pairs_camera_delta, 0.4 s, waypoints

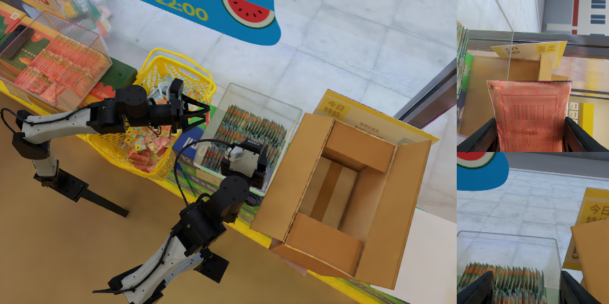R 64 -14 704, 40 -77 50, 92 33 -23, 47. L -66 -105 792, 98 -7 19, 15 -42 -90, 47. Camera 1208, -1 -37 -93

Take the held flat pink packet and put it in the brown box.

R: position x=-110 y=-14 z=+60 rotation rx=+9.3 ry=-22.3 rz=-24.2 grip=-1 | L: position x=+0 y=+0 z=+0 rotation rx=+0.2 ry=+0.1 rz=+0.1 grip=-4
